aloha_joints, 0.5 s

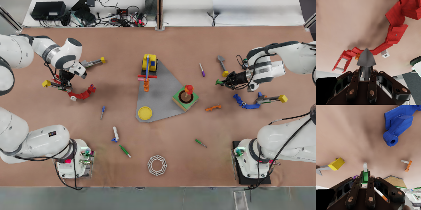R joints -18 14 20 -146 78 148 35, 442 -417 58, 16 59 -79, -96 27 1, 16. L joints 19 11 -22 -137 40 116 26, 385 631 116, -33 52 -79, -84 -54 0, 26. Camera -83 20 1058, 34 0 -94, 0 -100 0
[0.337, 0.187, -0.390, -2.388, 0.690, 2.019, 0.457, 0.31, -0.306, 0.249, 0.341, -2.542, 1.354, 2.586, 0.611, 0.18]

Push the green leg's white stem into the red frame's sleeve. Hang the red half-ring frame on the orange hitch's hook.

[0.340, 0.184, -0.391, -2.392, 0.690, 2.026, 0.458, 0.00, -0.305, 0.247, 0.341, -2.542, 1.353, 2.585, 0.613, 0.00]
